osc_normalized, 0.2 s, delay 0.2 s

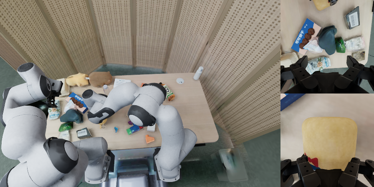R 316 260 72, 1 0 -100, 39 -92 0, 65. L 318 476 317, 1 3 -100, -100 2 -1, 85. Camera -150 -40 1165, 51 -2 -86, -2 -100 1

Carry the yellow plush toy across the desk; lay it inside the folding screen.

[0.052, -0.341, 0.102, 0.000, 0.000, 0.000, 0.41, 0.000, 0.000, 0.000, 0.000, 0.000, 0.000, -1.00]
